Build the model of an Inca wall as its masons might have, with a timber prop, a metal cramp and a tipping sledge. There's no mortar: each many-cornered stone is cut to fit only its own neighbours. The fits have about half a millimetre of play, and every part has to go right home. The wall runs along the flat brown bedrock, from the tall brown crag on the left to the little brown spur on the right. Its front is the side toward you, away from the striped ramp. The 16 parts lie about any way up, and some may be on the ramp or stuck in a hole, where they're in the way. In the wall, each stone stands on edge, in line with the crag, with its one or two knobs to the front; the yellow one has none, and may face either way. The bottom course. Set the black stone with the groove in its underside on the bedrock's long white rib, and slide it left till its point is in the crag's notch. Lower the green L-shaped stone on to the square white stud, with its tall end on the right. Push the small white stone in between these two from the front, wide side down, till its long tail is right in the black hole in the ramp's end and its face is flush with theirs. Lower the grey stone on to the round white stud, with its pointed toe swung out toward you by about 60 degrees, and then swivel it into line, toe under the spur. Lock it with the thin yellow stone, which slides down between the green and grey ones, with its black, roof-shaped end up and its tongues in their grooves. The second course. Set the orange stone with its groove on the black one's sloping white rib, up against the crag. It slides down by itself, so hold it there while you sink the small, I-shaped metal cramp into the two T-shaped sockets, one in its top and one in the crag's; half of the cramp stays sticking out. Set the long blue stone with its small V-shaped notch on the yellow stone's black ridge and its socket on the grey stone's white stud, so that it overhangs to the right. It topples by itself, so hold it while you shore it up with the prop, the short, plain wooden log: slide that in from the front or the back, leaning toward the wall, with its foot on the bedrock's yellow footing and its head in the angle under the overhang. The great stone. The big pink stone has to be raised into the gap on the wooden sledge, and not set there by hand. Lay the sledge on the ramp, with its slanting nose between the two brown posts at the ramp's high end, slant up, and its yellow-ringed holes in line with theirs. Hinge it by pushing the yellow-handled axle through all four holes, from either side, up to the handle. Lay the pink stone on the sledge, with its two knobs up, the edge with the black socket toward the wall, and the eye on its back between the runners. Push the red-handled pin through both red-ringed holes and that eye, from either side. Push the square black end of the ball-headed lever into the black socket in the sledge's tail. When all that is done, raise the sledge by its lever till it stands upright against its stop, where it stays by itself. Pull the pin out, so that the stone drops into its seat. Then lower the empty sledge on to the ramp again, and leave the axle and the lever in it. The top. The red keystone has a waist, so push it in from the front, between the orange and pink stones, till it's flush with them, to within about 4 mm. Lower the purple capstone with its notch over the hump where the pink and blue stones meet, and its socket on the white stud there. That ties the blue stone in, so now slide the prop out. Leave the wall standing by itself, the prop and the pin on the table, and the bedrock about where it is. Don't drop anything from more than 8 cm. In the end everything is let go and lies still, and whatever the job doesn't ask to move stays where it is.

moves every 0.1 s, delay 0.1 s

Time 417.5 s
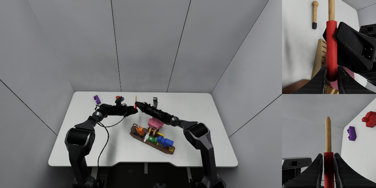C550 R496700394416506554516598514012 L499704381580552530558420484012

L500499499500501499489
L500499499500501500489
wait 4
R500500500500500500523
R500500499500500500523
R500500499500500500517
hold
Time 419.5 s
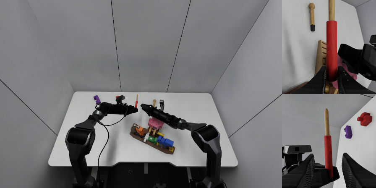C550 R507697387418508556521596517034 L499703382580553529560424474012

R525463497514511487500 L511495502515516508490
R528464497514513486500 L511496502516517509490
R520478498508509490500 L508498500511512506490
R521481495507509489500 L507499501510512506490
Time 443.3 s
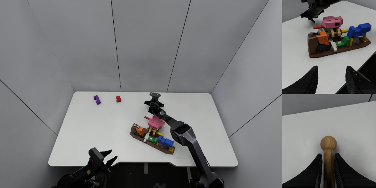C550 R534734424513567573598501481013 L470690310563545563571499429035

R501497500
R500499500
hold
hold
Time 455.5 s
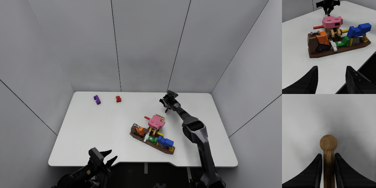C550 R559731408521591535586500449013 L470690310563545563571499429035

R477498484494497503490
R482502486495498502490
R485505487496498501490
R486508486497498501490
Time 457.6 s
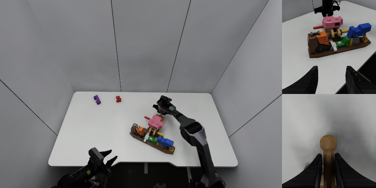C550 R547733397515595527588500453013 L470690310563545563571499429035

hold
hold
R500501499
R500501499501501499490
R500500500
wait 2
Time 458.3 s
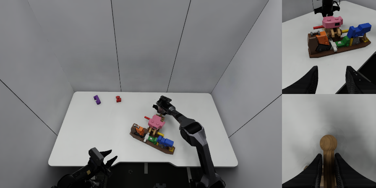C550 R547734396516595528588499453013 L470690310563545563571499429035

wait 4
R499499499
R498499498
R498499497
R498499497
R499499496
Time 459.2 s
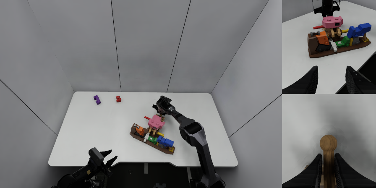C550 R546733396516595528588499452013 L470690310563545563571499429035

R499499496
R497498494
R496498493
R497499493
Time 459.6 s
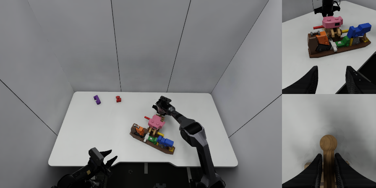C550 R546733395516595528588499452013 L470690310563545563571499429035

R497499492
R497499493
R496499492
R496499491
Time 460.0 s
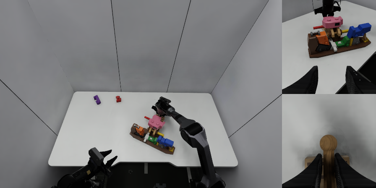C550 R545732393516595528588499452013 L470690310563545563571499429035

R497499493
R498500496
R499500497
R499500497
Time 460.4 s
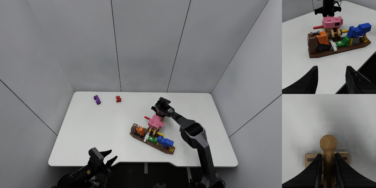C550 R544732392516594529588499452013 L470690310563545563571499429035

R499500497
R499500497
R499500497
R499500498
R499501498
R499501498
R499500498
R499500499
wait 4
R499500499500500500534
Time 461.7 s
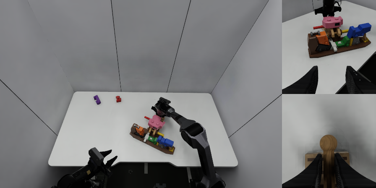C550 R544732392516594529588500452013 L470690310563545563571499429035

R499500499500500500534
R500501500500500500525
R504501502500501500505
R506501502
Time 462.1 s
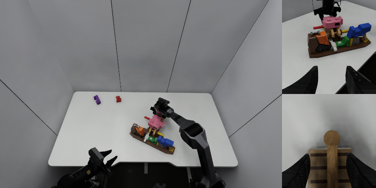C550 R542732391515594529589500453046 L470690310563545563571499429035

R505501502
R504501502
R501488498
R498475493
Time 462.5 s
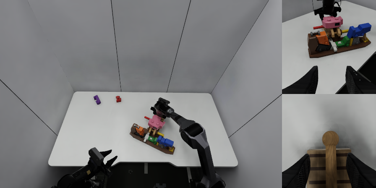C550 R543732391516594529588500453046 L470690310563545563571499429035

R495465490501500504500
R493460489501499507500
R493475494502498514500
R496492499503498518500
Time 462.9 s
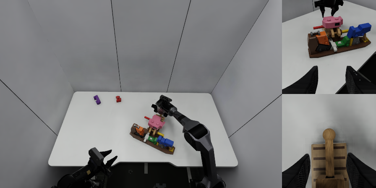C550 R542721388511595530587505452046 L470690310563545563571499429035

R501501505506500521500
R504501511509503522500
R508497514512505521500
R510495516514507521500
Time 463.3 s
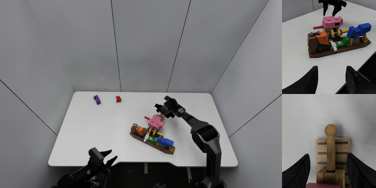C550 R543721388493594533584523451046 L470690310563545563571499429035

R508500514512505515500
R505505511509503509500
R502507508506502505500
R501506506504501503500
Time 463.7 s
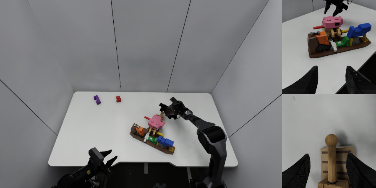C550 R547723390480588544574543448046 L470690310563545563571499429035

R501506506504501502500
R501507506504501502500
R502508505503501502500
R502509505503501502500
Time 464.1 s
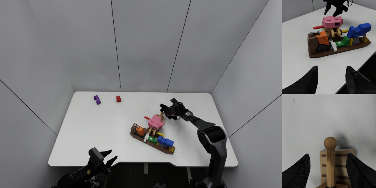C550 R547724391478586547572546449046 L470690310563545563571499429035

R501508505
R500506504
R500504503
R500503503
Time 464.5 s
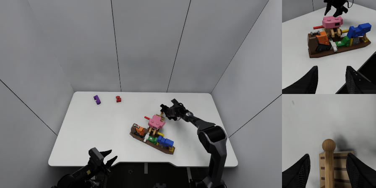C550 R548726392478585548571548448046 L470690310563545563571499429035

R500503503
R499503503
R499502503
R500502502
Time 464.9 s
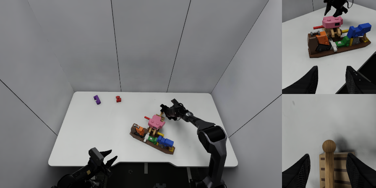C550 R548726392478585549571548449046 L470690310563545563571499429035

hold
hold
hold
hold
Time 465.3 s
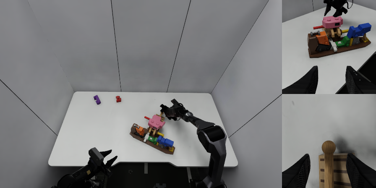C550 R548727392478584549571548449046 L470690310563545563571499429035

R498506504
R497512508
R497509508
R496507509
R496505510
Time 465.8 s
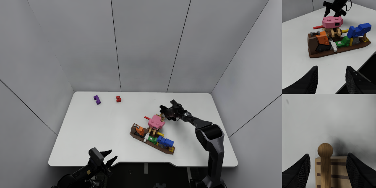C550 R547731393478585548572547449046 L470690310563545563571499429035

R496506510
R497503508
R497502507
R497502507
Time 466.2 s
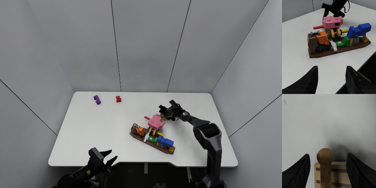C550 R547734395478585548572547449046 L470690310563545563571499429035

R497503507
R497504508
R496503508
R497501506
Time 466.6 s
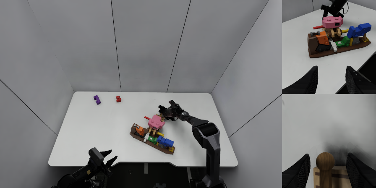C550 R546736397478585548572547449046 L470690310563545563571499429035

R498498504
R498496503
R498496503
R498496503
R498496503
R498497502
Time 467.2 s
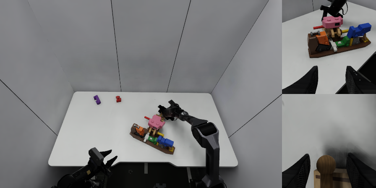C550 R546737398478585548571548449046 L470690310563545563571499429035

R499498501
hold
hold
R499499500501500500460
R500500500501500500460
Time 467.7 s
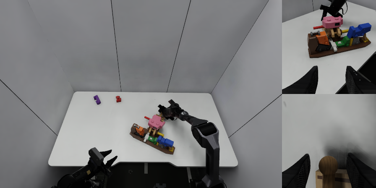C550 R546736398478584549571548449038 L470690310563545563571499429035

R500500500500500500470
R501500499500500500478
R500500499500500500478
R500500499500500500478
R499486500502495499490
R497472501505491499490
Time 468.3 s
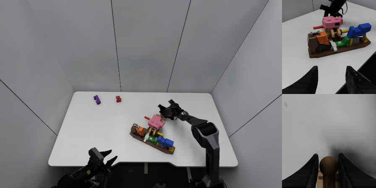C550 R546736398478584549571549449023 L470690310563545563571499429035

R496459499507488498490
R497452496507487497490
R497451491506487495490
R495453487505487495490
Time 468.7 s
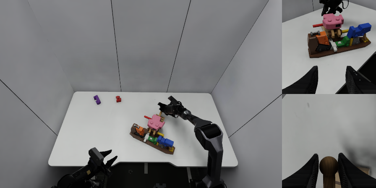C550 R544725399473581553578550463023 L470690310563545563571499429035

R493455484505488494490
R492456481505488492490
R490457477505488491490
R489459475504488490490
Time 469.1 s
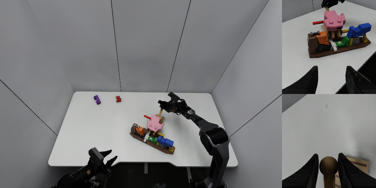C550 R543710395472579554585547477023 L470690310563545563571499429035

R488463471503489489490
R488466469502490489490
R487469466502491488490
R486472464502491487490
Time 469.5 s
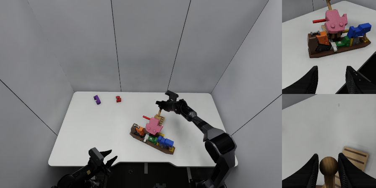C550 R539698388473579555592538490023 L470690310563545563571499429035

R486476462501493486490
R486480461501494486490
R486485461500495486490
R486488461500496486490
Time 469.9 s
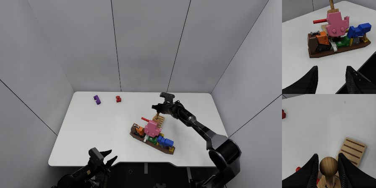C550 R533689377479580556597525500023 L470690310563545563571499429035

R488492465500498487490
R491495468499499488490
R494498474499500490490
R495500478499501491490
